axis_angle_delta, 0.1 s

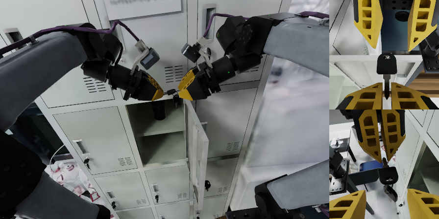R 223 -42 542, 11 90 -42, 99 -14 -4, 38. L 229 22 540, 0 -85 -53, -100 0 1, 4. Camera -140 22 727, 83 -2 -56, -9 -99 -10

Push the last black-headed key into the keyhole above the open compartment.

right position: 0.5 1.3 1.0; rotation: -0.38 -0.19 0.91 6.5
left rotation: 0.00 -0.85 -0.53 0.1; gripper: 0.0
